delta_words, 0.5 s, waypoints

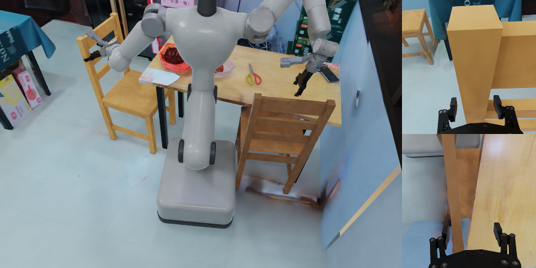R 493 866 1106, -17 97 18, 11 -17 98, 70. L -682 1043 1596, -83 46 30, 34 0 94, 59. Camera 1073, 2 74 67, 100 -3 0

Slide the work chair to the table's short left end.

R right 0 tipaway 0 open 1 L right 48 up 25 near 18 tipaway 0 open 1
